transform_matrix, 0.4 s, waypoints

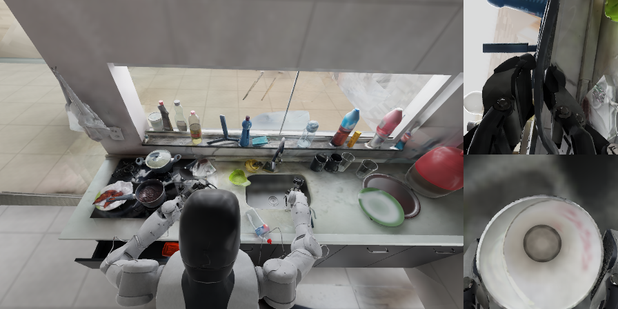R 600 -550 87, 61 -29 -74, -43 -90 0, 93. L 514 71 348, 71 -70 4, -10 -16 -98, 6. Camera -114 -54 1291, 67 -2 -74, 0 -100 3
right matrix: 0.667 -0.430 0.608 0.600 -0.315 -0.903 -0.292 -0.550 0.675 0.003 -0.738 0.087; gripper: 0.093
left matrix: -0.698 -0.103 0.709 0.514 -0.693 -0.156 -0.704 0.071 0.183 -0.982 0.037 0.348; gripper: 0.006

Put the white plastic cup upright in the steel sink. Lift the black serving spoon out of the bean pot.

right matrix: 0.673 -0.421 0.607 0.600 -0.311 -0.907 -0.284 -0.550 0.671 0.003 -0.742 0.081; gripper: 0.106
left gripper: 0.000
